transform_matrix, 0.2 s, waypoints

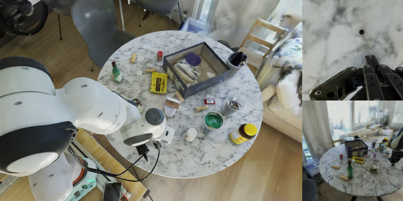R 345 -170 21, 0 0 -100, 45 89 0, 6. Camera 161 -306 933, 35 29 -89, 64 -77 0
matrix: -0.895 0.446 0.001 0.345 0.446 0.895 0.002 -0.170 0.000 0.002 -1.000 0.021; gripper: 0.006

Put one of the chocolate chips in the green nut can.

matrix: -0.916 0.401 -0.006 0.356 0.401 0.916 -0.003 -0.136 0.004 -0.005 -1.000 0.089; gripper: 0.000
